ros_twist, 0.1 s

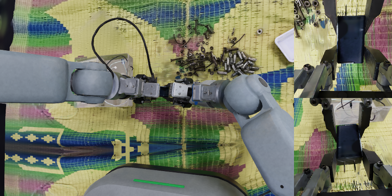R 321 -1 114, 7 82 -57, 100 -8 0, 37. L 324 29 115, -2 -24 -97, -100 8 0, 37. Camera 284 -198 850, 2 34 -94, 0 -94 -34

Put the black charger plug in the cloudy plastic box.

right_twist: {linear: {x: 0.000, y: -0.003, z: -0.002}, angular: {x: -0.01, y: 0.07, z: -0.01}}
right_gripper: {position: 0.066}
left_twist: {linear: {x: 0.000, y: 0.000, z: 0.000}, angular: {x: 0.00, y: 0.00, z: 0.00}}
left_gripper: {position: 0.000}
